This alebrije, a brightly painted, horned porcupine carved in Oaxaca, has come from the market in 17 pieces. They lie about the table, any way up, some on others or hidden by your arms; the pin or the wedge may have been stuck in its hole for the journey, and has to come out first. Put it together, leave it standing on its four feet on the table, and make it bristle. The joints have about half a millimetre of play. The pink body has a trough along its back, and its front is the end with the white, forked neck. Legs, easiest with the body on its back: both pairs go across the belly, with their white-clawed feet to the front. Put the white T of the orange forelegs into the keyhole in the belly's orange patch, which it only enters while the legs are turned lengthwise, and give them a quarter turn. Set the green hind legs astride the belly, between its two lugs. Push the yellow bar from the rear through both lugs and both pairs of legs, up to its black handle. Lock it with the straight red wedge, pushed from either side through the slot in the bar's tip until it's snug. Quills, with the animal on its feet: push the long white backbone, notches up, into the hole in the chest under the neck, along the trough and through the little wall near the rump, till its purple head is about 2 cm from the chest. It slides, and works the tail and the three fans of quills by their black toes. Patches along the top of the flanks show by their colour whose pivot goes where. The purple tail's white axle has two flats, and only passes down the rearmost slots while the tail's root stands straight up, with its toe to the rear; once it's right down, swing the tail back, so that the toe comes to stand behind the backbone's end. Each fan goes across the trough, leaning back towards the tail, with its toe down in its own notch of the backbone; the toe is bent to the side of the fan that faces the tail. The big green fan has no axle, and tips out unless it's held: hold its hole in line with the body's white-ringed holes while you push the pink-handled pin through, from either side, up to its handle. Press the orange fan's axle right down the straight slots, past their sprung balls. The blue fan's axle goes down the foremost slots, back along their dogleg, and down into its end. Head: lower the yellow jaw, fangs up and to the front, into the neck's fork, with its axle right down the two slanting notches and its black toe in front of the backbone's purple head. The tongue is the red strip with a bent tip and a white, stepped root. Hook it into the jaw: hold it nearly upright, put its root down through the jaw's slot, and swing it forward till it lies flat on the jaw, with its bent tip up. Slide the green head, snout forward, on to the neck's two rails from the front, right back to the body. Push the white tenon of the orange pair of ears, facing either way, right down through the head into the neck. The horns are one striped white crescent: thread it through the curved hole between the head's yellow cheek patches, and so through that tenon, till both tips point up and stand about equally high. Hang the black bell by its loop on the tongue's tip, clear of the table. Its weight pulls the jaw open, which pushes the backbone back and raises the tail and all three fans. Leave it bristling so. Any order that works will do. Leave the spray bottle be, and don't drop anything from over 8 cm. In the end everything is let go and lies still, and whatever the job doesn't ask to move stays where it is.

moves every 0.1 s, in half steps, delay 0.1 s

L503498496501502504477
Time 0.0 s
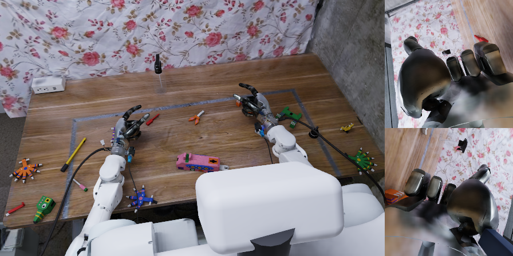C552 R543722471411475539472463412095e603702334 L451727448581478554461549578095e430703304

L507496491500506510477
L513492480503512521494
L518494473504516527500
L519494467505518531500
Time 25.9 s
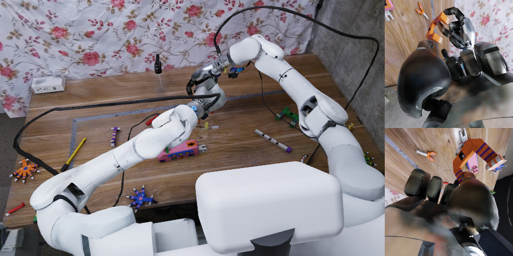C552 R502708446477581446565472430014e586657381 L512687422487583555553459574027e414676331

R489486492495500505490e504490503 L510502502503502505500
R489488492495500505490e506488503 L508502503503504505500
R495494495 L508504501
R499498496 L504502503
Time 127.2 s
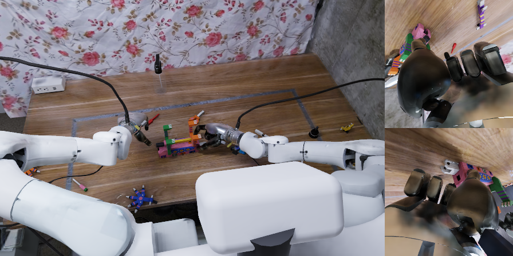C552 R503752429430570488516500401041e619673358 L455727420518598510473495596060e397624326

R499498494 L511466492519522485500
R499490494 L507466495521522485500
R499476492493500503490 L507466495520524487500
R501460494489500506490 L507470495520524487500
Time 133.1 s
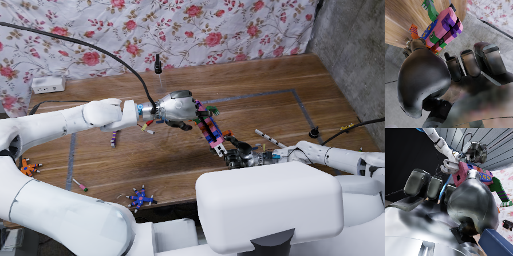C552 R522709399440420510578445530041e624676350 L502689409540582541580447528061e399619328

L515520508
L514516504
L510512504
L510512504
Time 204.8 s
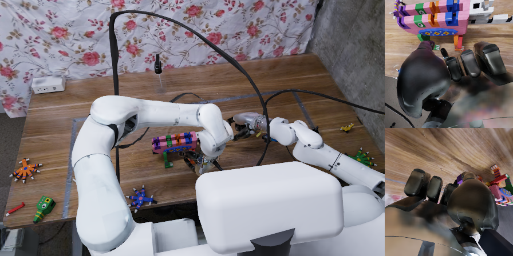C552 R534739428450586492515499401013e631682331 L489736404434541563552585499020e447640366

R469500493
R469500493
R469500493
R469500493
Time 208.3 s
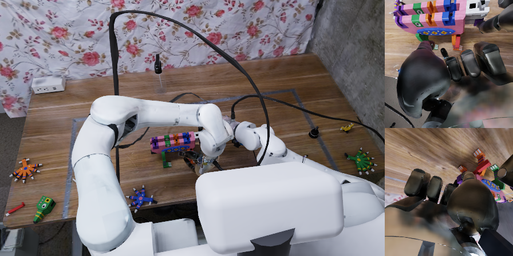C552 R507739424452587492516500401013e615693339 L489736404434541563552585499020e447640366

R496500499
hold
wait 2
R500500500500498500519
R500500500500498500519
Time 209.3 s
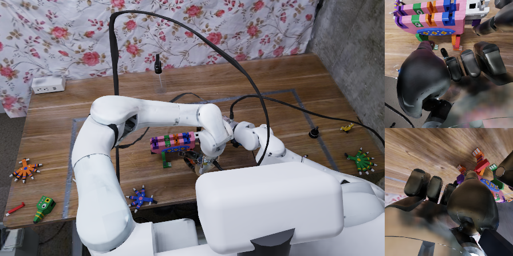C552 R506739423452587492517500401026e614693340 L489736404434541563552585499020e447640366

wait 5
R506496501
R512492502
R531482507500500498510
R545474509498502498510
R562476516499506494505
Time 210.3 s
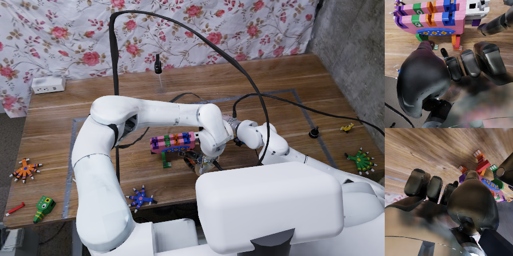C552 R510737424453588491517499401032e617692339 L489736404434541563552585499020e447640366

R570482519499508492500
R562490516499506492500
R562494516498508490500
R568500517496510487500
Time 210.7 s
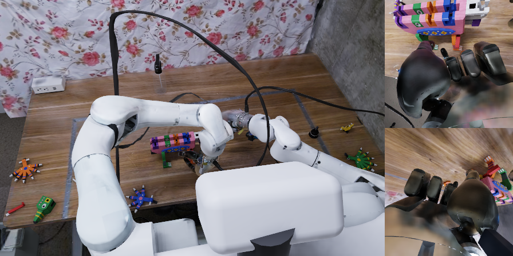C552 R522734426457590492512497401034e623687339 L489736404434541563552585499020e447640366

R572500521496510487500
R572496521498512486500
R574498522498512486500
R572498521498510488500
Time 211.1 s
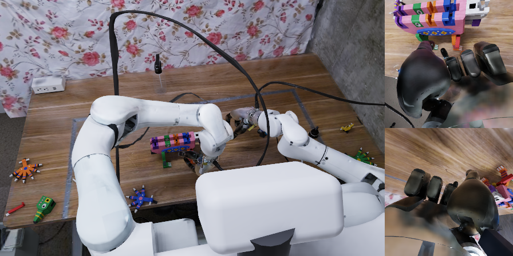C552 R536735429466594492504493400034e627682339 L489736404434541563552585499020e447640366

R574498522496510487500
R576500522496512485500
R574500522498512486500
R572500521498512486500
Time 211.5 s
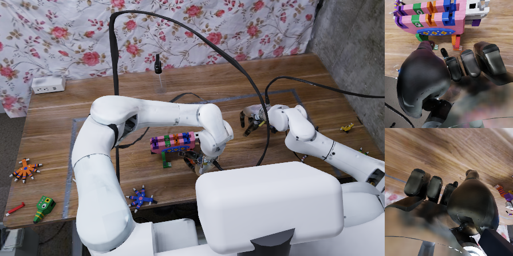C552 R551735433474596492496490401034e630677339 L489736404434541563552585499020e447640366

R574502520496512485500
R574500522496510485500
R574502520496510485500
R574502520496512485500
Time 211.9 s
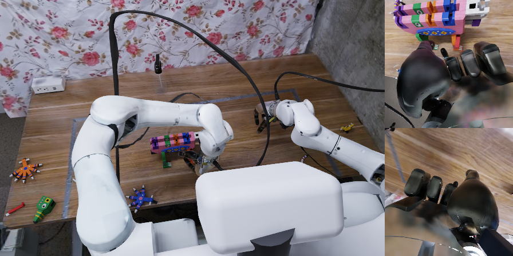C552 R565735437483598491487489401034e632673340 L489736404434541563552585499020e447640366

R572504519496512485500
R574502520496510487500
R574502520496510487500
R576502520496512485500
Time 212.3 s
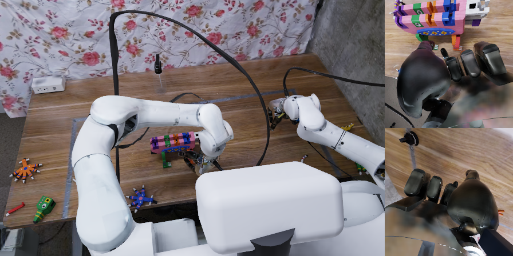C552 R579736440492599489479487403035e633670342 L489736404434541563552585499020e447640366

R572502519496512485500
R572504517496510485500
R574504518496510485500
R574504518496510485500
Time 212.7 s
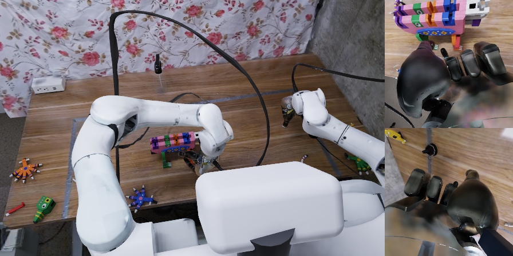C552 R594736444501599487470488405035e634668343 L489736404434541563552585499020e447640366

R574504518496512485500
R574502518496512485500
R572504519496510487500
R570504519496510487500
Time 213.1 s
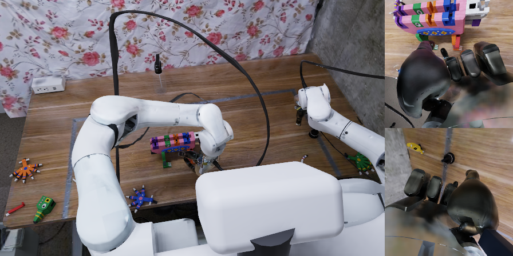C552 R609737447510598484462489408035e633667345 L489736404434541563552585499020e447640366

R572504517496510485500
R570504517496510485500
R570504517494512487500
R568504517494512487500
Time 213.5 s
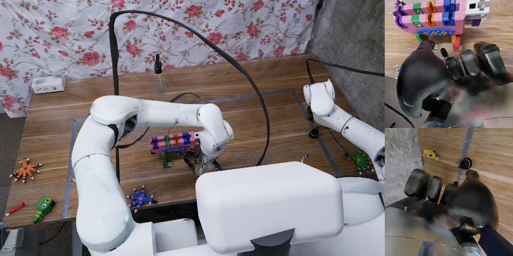C552 R623738451519596480454490412035e631666348 L489736404434541563552585499020e447640366

R570504519496510487500
R570504519496510487500
R572504517496512485500
R570504517496510485500
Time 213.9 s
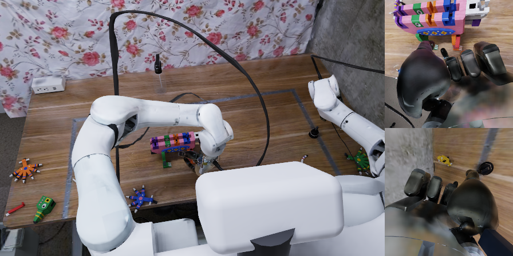C552 R637738454526593475446493416035e628666352 L489736404434541563552585499020e447640366

R570506517496510487500e479490531
R570504517496510487500e477488533
R543500511497506491500
R535500509497506491500
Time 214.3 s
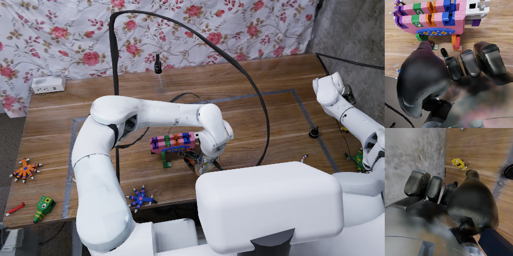C552 R651739457532590471440496420035e624665358 L489736404434541563552585499020e447640366

R539502512497506491500
R539502512497506491500
R533502509499506494500
R525502508499504496500
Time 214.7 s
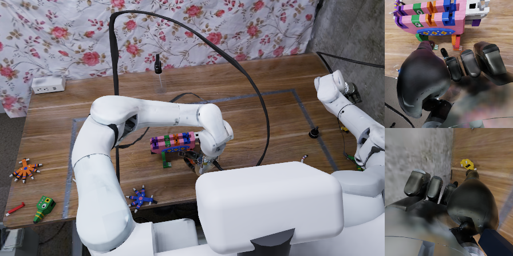C552 R658739459536588468437498423035e620665361 L489736404434541563552585499020e447640366

R519500505
R516500504498502498500
R514500504499502496500
R513502506
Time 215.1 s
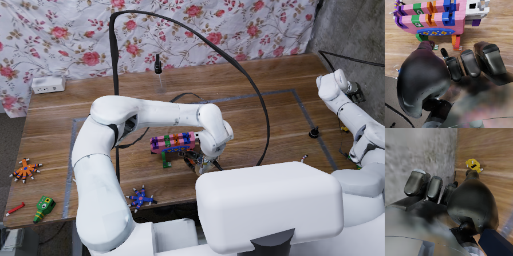C552 R662739460537586466435499424035e618665364 L489736404434541563552585499020e447640366

R513502506498502498500
R516500504
R508500503
R504500501
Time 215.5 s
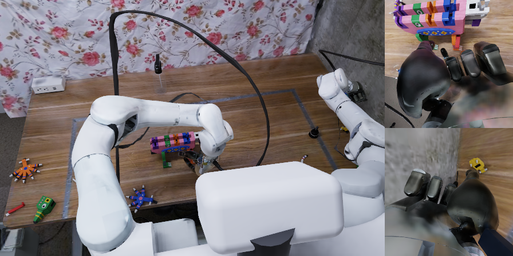C552 R665740461538586465434499425035e615665366 L489736404434541563552585499020e447640366

hold
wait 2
R495508491500502498500
R493516481500506498500
R491530468498510498500
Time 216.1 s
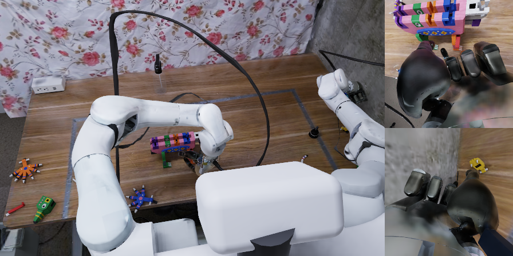C552 R664740460538586465433500426035e615665366 L489736404434541563552585499020e447640366

R493534465498510498500
R491534468498508498500
R495520481
R500518488
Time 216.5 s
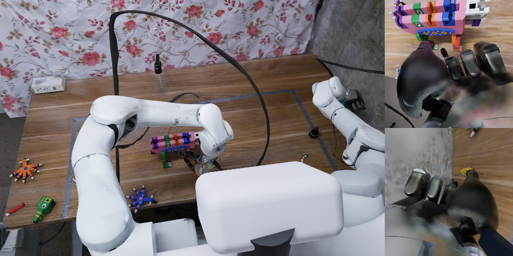C552 R663746454537585462429500430035e615669364 L489736404434541563552585499020e447640366

R504518488
R504520486
R505516491
R505510495
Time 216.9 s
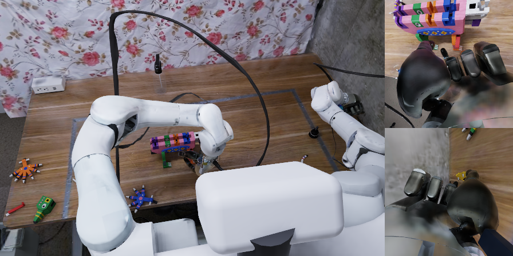C552 R663749452538584462429500430035e615670363 L489736404434541563552585499020e447640366

R505510493
R505512493
R505510495
R505506497
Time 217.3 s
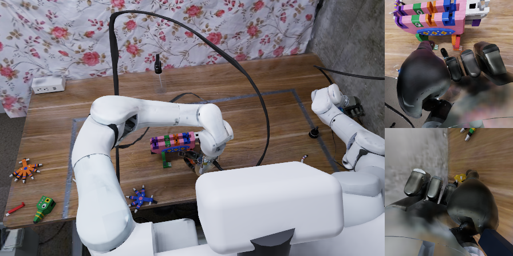C552 R664751451538584462429500430035e615671362 L489736404434541563552585499020e447640366

R505504497
R502504498500502500464
R500502498500502500464
R500500500502502500486
